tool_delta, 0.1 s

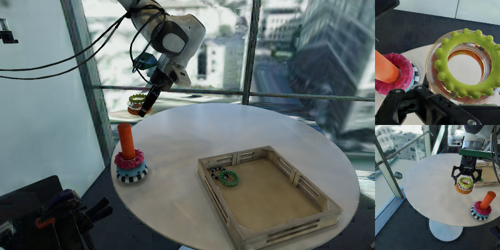R -164 313 693, -57 82 2, 3 -1 100, 84. Camera 495, -1 48 88, 100 1 0

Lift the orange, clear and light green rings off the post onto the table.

R470503528502498499474
